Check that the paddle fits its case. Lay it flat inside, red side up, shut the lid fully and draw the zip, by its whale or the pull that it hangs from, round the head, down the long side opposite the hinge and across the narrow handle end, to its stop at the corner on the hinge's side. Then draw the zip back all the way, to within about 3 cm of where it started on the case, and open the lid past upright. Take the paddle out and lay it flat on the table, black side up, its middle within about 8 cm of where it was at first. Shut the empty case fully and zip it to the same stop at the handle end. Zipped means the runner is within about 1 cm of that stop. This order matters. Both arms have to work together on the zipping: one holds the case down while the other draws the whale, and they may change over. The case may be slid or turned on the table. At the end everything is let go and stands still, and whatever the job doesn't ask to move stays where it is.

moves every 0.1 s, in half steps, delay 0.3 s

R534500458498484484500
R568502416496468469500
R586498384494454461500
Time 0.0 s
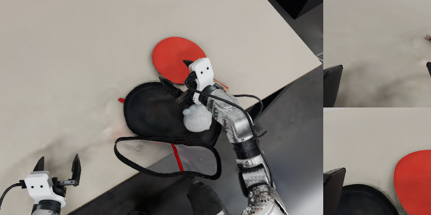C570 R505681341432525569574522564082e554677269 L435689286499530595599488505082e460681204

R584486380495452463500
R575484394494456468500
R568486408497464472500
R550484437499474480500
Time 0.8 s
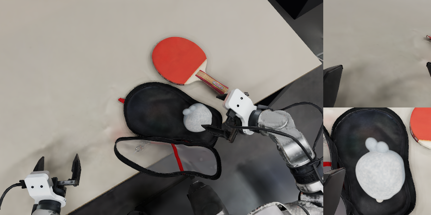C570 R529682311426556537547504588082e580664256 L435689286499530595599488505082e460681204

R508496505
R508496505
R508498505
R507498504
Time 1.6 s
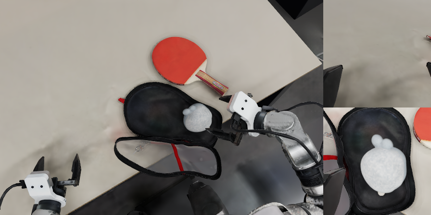C570 R530681310425556536544502590082e582662255 L435689286499530595599488505082e460681204

hold
hold
hold
R482522505496500495500
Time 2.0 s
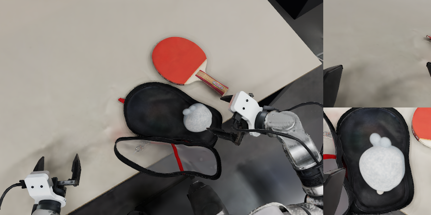C570 R531681310425556536545502589082e582662255 L435689286499530595599488505082e460681204

R466546512495500490500
R461564513493500486500
R466570509490502486500
R474564507492502490500
R478558505494502494500
R482550505
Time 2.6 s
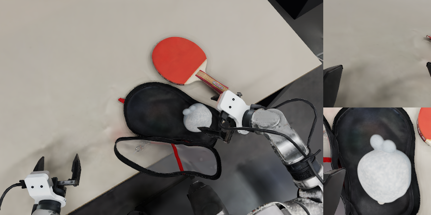C570 R525687312428560534544502590082e579664259 L435689286499530595599488505082e460681204

R482544505
R488528504
R492512502
R496502500502498501461
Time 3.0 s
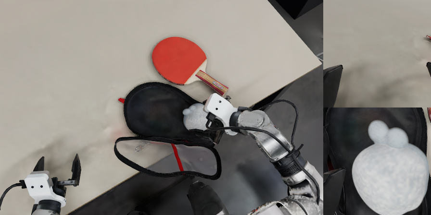C570 R521696313430564533545503589082e576667261 L435689286499530595599488505082e460681204

R496498500502498501461
R496498500501498503475
R496500500501500503479
R496498500502500501479
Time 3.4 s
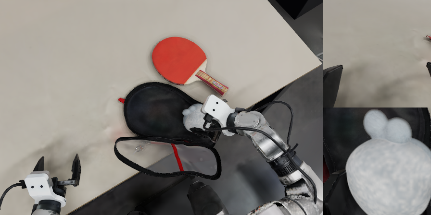C570 R521699314431564533545503589068e575668261 L435689286499530595599488505082e460681204

R498498499500500500479
R498468499502500504490
R500436500503500507490
R527426529503520509490
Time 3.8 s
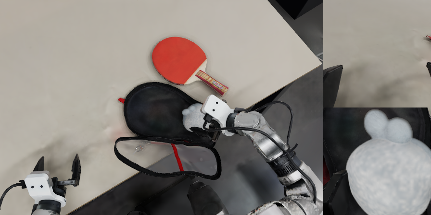C570 R520699314430563533545503589066e575668261 L435689286499530595599488505082e460681204

R553440555500540507490
R577464583498560506490
R591482594496568502490
R599498602493574500490
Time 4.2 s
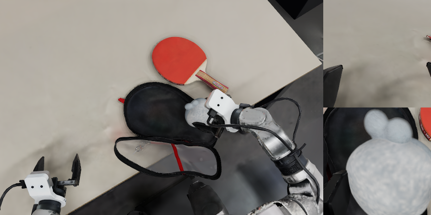C570 R523691316431561538550502587066e576666262 L435689286499530595599488505082e460681204

R602504604491574499490
R604512608489572495490
R607520611488572492490
R605526610487570491490
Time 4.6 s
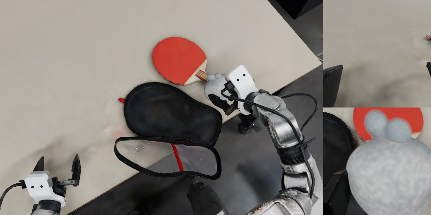C570 R535687330446560559576503565066e573667265 L435689286499530595599488505082e460681204

R603532606485568490490
R577554573488548490490
R550578537490526489490
R526572512497508491490
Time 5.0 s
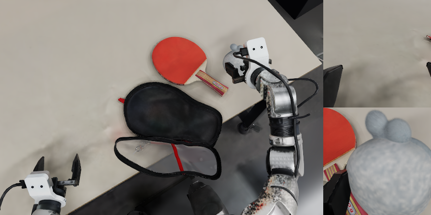C570 R552688353478565573597506524066e564663278 L435689286499530595599488505082e460681204

R506548509
R500520507
R496504507
R497502501499498497516
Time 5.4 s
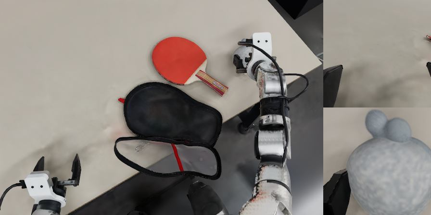C570 R560698360493569572600503506066e557658285 L435689286499530595599488505082e460681204

R496500500498498496516
R496500500499498497513
R496498502
R495494504
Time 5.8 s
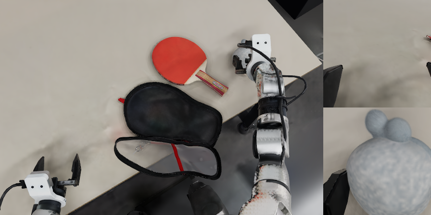C570 R560700361494568573600503506074e556657285 L435689286499530595599488505082e460681204

R498496503
R501496503
R501484487
R503472473
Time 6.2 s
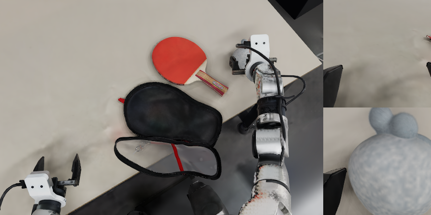C570 R560701361493569572600502507081e556658285 L435689286499530595599488505082e460681204

R499454457
R491442451
R486436434501490506500
R480432420501484506500
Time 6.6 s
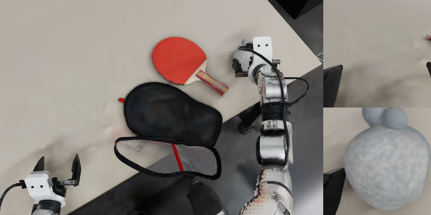C570 R561699357496569572600499507081e560661282 L435689286499530595599488505082e460681204

R459452424503464507490
R443472437506448506490
R431492441505436508485
R426492448507434507490
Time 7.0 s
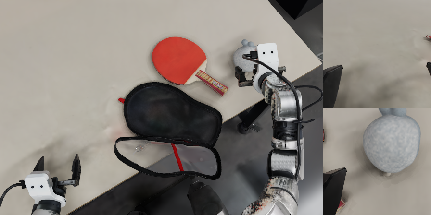C570 R560691348491569572599500512081e566665275 L435689286499530595599488505082e460681204

R424498451507434507487
R425504454507434507491
R427512455507436507488
R430518457507436507491
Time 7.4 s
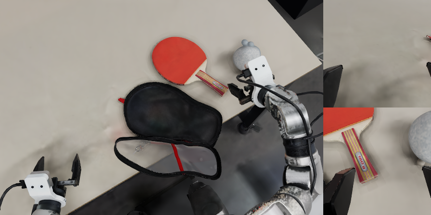C570 R548688336463567564587502548061e574664267 L435689286499530595599488505082e460681204

R442520465507444504488
R453522470505452503491
R468516479503466502495
R477510488503476502500
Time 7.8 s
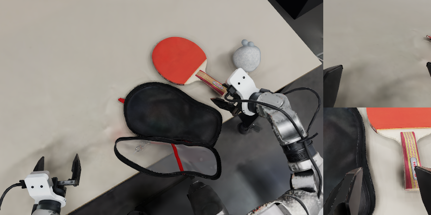C570 R534691327436562546561504579046e577663265 L435689286499530595599488505082e460681204

R493504496502490501500
hold
R508498505
R508498505
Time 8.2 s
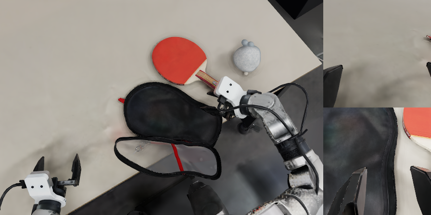C570 R527693323427560532542503591040e576663266 L435689286499530595599488505082e460681204

R510498506
R508496505
R507498504
hold
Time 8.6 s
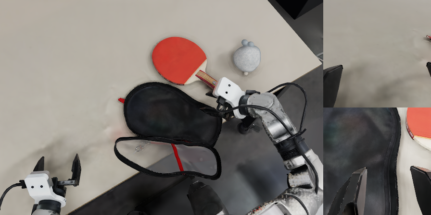C570 R526694323426560531541503591040e575663266 L435689286499530595599488505082e460681204

hold
hold
hold
R500528500499498494500
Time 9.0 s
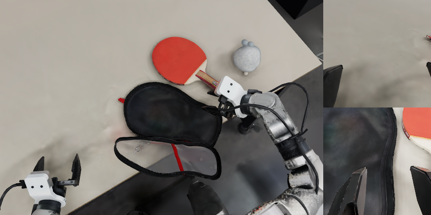C570 R527693323427560532542503591040e576663266 L435689286499530595599488505082e460681204

R500554500497494491500
R500566500494494487500
R500560500496496488500
R499540497497498491460
R498520499498498496460
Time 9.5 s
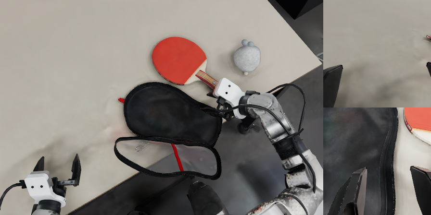C570 R527698324428562531541503591040e574664267 L435689286499530595599488505082e460681204

R497504501501498498474
R497500501500498500494
hold
hold
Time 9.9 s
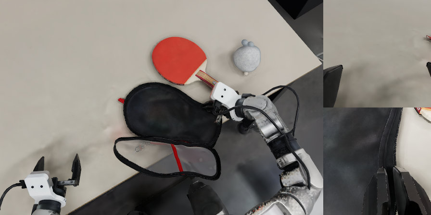C570 R528705323431566528540503591003e573666268 L435689286499530595599488505082e460681204

hold
R484500478501518498500
R472500456501536498500
R459496434500552500500
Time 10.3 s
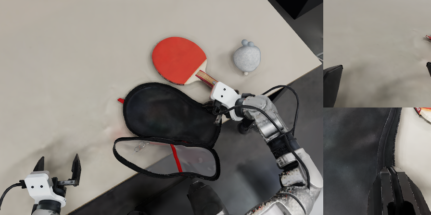C570 R528705324430566528540503592000e572666268 L435689286499530595599488505082e460681204

R456500424497558501500
R463500429496552500500
R472500437495546497500
R487502461498526496530
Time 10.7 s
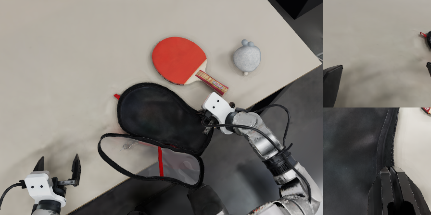C570 R523705318437565542555501583000e573670261 L435689286499530595599488505082e460681204

R494502477498510496530
R501502491500500496521
R498504489
R494502491
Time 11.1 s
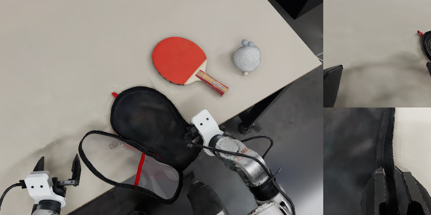C570 R517704308451566557577503564017e564680251 L435689286499530595599488505082e460681204

R495502492
R496500495
R499462497500500500508
R500422500500500500508
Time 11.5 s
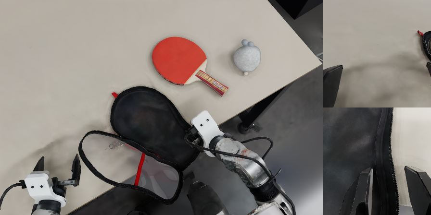C570 R518705308452567557577502563029e564680251 L435689286499530595599488505082e460681204

R528420530498494499513
R559444559497488498510
R586480588494486498513e596412547
R583490608497486508508e581408537
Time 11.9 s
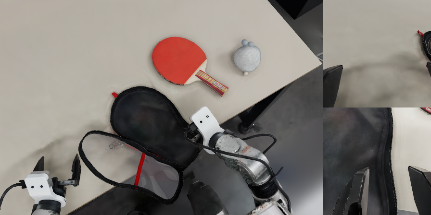C570 R516698308451565558577501564036e562680254 L435689286499530595599488505082e460681204

R578498605499488509511
R567498595502488508508
R557498574503492502505
R546494558504494500500
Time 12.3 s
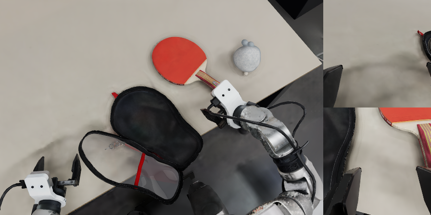C570 R529691321448568552571500571051e574668264 L435689286499530595599488505082e460681204

R530498531
R520494520
R511490509
R508488510
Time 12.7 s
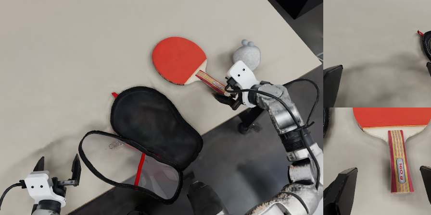C570 R537692333441566548565503576059e575661269 L435689286499530595599488505082e460681204

R508486510
R508488510
R506488509
R505492508
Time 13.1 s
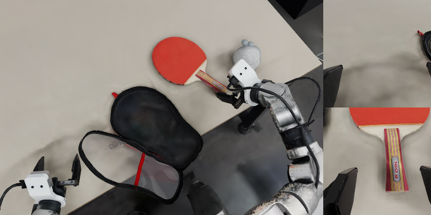C570 R539693335441566547565503576059e575660270 L435689286499530595599488505082e460681204

R502496504
hold
hold
hold
